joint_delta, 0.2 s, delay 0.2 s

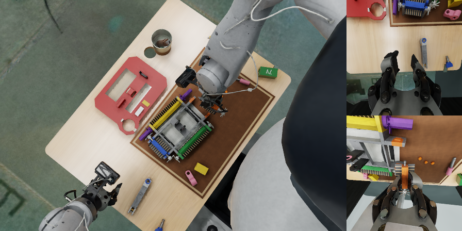R joints 9 -76 -68 -97 82 19 3, 253 -152 96, -11 10 -99, -5 -99 -10, 16. L joints 1 -52 64 -70 43 -22 30, 349 260 123, -1 -57 -82, -100 0 0, 30. Camera 224 105 1109, 10 -14 -98, -80 -60 0

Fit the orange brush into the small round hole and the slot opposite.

R480451536585569569561484 L500500500500500500500501
